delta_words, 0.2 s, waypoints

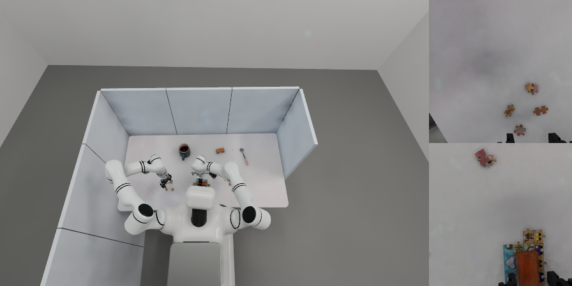R -64 1395 483, 0 100 0, -9 0 -100, 45. L -284 1327 454, 0 100 0, 50 0 87, 49. Camera 1430, 2 87 50, 100 -2 0

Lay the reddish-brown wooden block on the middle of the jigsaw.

R right 14 up 37 away 1 ccw 1 open 1 L right 0 tipaway 0 open 1
